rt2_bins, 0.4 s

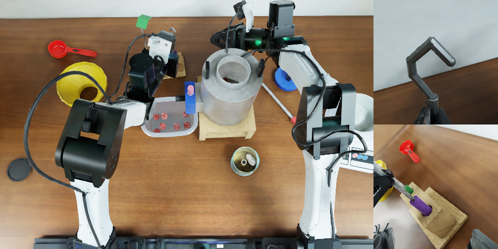R 573 -45 145, 28 91 -31, 71 -42 -56, 41. L 556 85 144, 91 -38 -16, -38 -92 0, 6. Camera 30 33 898, 35 1 -94, 1 -100 -1

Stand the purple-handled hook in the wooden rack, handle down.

0 128 128 128 128 128 128 143 128 128 121 128 128 128 255
